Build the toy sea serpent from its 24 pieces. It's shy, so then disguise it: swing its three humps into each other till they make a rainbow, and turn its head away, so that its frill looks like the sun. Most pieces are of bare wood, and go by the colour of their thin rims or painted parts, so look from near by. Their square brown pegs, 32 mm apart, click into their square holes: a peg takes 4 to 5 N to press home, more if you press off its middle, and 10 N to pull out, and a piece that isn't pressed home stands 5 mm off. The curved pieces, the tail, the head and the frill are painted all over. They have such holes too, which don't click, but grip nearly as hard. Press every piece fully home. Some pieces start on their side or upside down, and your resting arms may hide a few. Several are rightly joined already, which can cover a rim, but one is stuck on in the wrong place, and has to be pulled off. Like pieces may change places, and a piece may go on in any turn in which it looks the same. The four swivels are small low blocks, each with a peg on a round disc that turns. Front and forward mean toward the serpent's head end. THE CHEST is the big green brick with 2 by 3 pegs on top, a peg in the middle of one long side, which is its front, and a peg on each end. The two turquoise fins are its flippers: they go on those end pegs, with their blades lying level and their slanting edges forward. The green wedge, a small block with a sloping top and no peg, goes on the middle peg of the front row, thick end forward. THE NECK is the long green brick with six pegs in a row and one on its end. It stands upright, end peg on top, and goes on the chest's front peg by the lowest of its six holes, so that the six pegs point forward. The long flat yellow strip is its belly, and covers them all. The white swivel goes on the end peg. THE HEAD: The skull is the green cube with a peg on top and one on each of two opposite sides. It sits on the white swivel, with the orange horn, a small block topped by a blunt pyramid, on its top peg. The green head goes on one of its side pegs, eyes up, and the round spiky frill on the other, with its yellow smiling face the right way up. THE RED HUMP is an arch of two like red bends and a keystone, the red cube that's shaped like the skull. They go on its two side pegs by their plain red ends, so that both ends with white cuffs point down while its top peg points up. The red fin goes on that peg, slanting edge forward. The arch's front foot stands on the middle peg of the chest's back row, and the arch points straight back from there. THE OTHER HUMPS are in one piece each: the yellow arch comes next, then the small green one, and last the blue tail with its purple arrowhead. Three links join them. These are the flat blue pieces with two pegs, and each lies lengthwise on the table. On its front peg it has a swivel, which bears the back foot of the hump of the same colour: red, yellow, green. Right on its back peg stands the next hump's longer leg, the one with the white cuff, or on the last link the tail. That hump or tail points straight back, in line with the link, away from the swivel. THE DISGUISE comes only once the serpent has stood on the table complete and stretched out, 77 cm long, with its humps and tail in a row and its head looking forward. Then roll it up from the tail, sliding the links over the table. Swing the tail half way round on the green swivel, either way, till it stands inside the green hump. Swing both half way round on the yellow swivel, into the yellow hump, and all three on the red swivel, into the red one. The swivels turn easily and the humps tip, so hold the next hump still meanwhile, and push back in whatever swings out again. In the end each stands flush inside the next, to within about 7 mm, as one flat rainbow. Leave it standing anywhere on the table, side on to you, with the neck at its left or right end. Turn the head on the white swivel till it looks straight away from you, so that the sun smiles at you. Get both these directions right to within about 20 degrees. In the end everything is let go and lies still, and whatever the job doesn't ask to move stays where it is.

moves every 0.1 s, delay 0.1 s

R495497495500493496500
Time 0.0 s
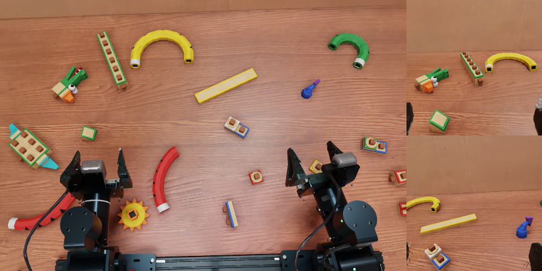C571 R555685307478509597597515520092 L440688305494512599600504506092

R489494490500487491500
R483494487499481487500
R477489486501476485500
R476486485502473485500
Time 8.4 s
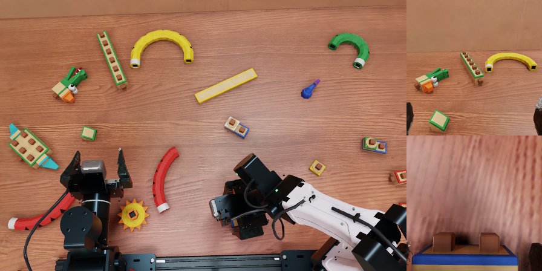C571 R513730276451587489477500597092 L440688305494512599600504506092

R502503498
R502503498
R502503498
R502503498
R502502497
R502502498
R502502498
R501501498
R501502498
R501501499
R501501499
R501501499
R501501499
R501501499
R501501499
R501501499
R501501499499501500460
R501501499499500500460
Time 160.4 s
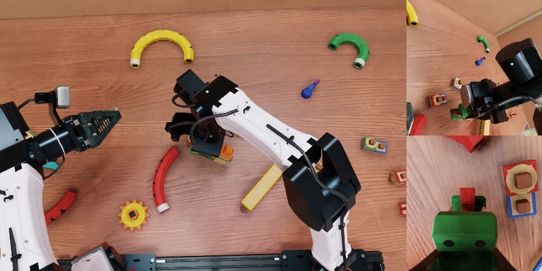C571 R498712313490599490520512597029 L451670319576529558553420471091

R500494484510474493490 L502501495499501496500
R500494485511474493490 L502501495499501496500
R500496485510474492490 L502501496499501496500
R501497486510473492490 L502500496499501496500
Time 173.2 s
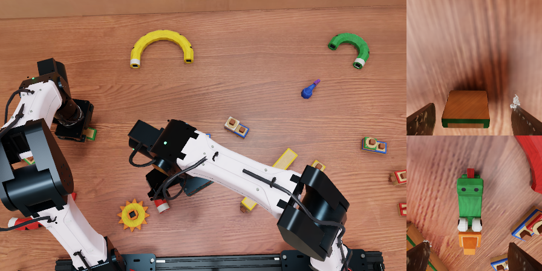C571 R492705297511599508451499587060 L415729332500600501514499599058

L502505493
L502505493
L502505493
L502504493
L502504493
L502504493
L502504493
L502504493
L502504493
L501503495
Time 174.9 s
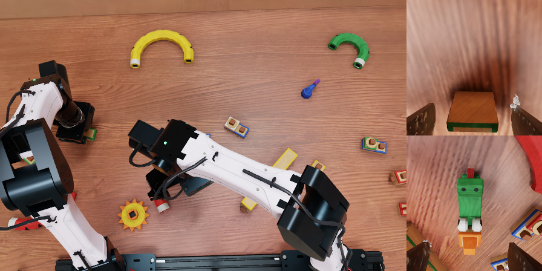C571 R492705297511599508451499587060 L416730331501600499514501599058

L500500500501500500460
L500499501501500500464
L500498502501500500470
L500498502501500500470
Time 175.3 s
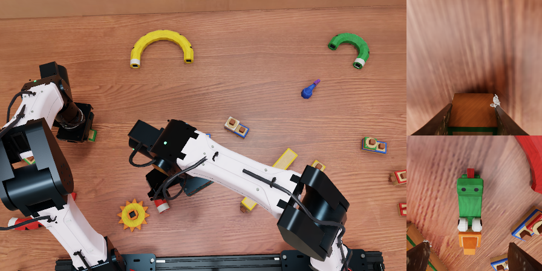C571 R492705297511599508451499587060 L416730330501600499514501599031

L500498502501500500470
L499498502
L499498502
L500498502
L500498502
L500498502
L500498502
L500498502
L500498502
L499498502
L499498502
L500498502
L500498502
L500498502
R492500502500502503532 L498484506503500501490
R483501505500504507532 L497469510506500501490
R485501504499504506516 L496469511506500502490
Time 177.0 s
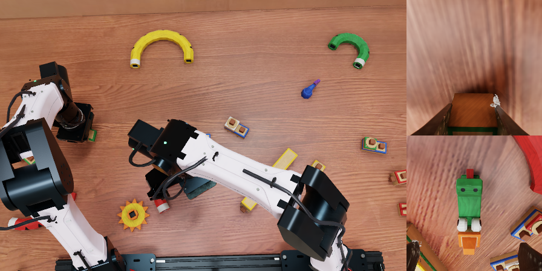C571 R491705297510599508451498587083 L416730330501600498514502599031

R482504505498505507500 L494457518510500503490
R479507506498506508500 L494449520511500503490
R483509505498505506500 L494456518510500503490
R478513506496507508500 L485458511509493503490
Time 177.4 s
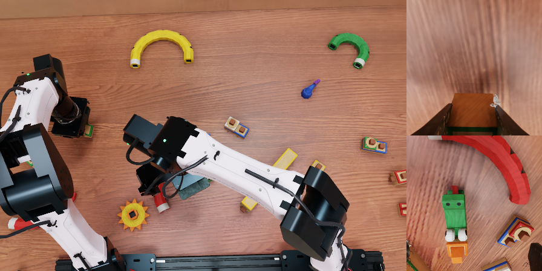C571 R485702298500600509454492588091 L415722332500600501514499599031

R469517509495510512500 L477460500506486501490
R473517509495509510500 L477466499505486501490
R472520508493510511500 L470468500507481502490
R466521509492511513500 L468472498506478502490
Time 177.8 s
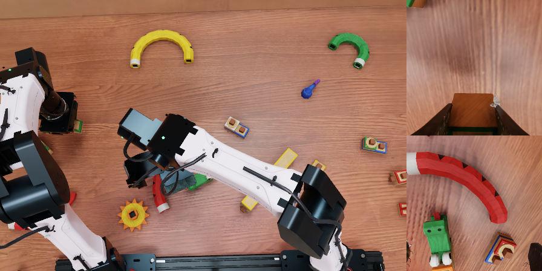C571 R476702301486599509461486591091 L410715331500600502503498600031

R475520507493510509500 L474477498505483501490
R475523505491510509500 L471478497505481501490
R468523508492511513500 L469480495504479501490
R463528509491513515500 L463482492503474501490
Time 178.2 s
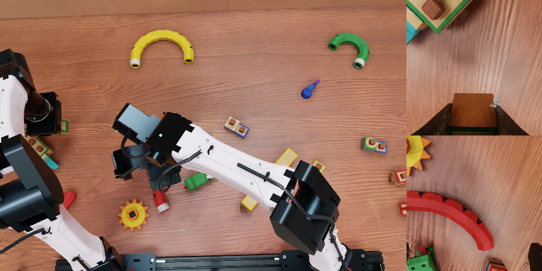C571 R466703304470595509471482594091 L402712328499600503485497599031

R466533506488514514500 L460486491502472500490
R470541503486514512500 L461489490501472500490
R474548501485514511500 L461492490500472499490
R474550501485514510500 L462493489500472499490
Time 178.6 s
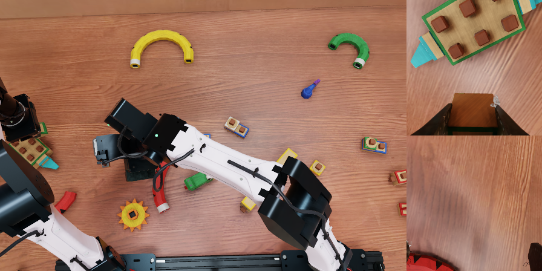C571 R449703309446583512488479597091 L389708324499600503455497589031

R473549501485514510500 L461490490501472500490
R471545502485513511500 L462493490501472500490
R470544502486513512500 L462498490501472500490
R483543497487509505500 L474501493500480500490
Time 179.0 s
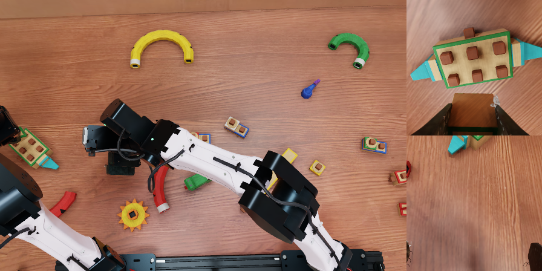C571 R438705314432572515503482598091 L379706320499600502435497576031

R488541495488507503500 L487511494499487499490
R485534496490506504500 L497518496499493499490
R480530498492506506500 L501526494498496498490
R478530499492506506500 L503533490496497496490
